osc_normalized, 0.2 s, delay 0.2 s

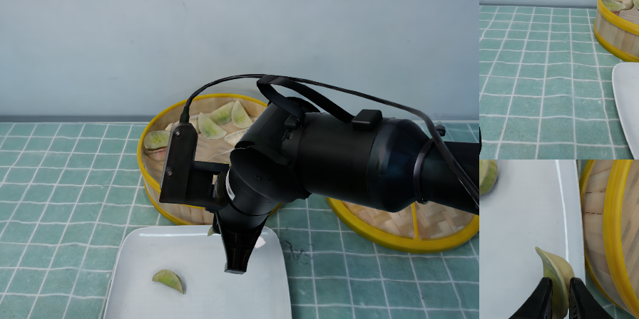R 325 48 104, 34 21 -92, 94 -12 32, 10. L 169 288 136, 92 -1 -40, -1 -100 1, 99. Camera 35 29 516, 70 1 -72, 0 -100 -2

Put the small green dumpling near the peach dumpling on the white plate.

[0.005, -0.005, -0.124, 0.001, 0.003, -0.001, 0.85, 0.000, 0.000, 0.000, 0.000, 0.000, 0.000, -1.00]
